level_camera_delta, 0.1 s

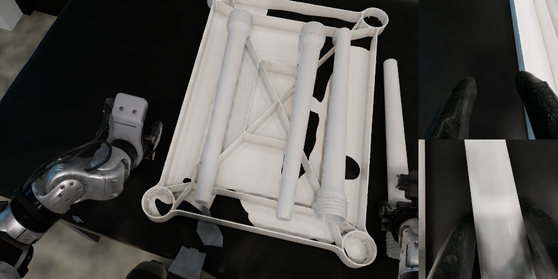R 347 695 183, 26 80 54, 97 -20 -16, 39. L -116 615 310, 17 61 77, 98 0 -22, 35. Camera 714, 0 91 42, 100 0 0

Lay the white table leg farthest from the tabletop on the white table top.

R499500501500500500461 L500500500500500500501
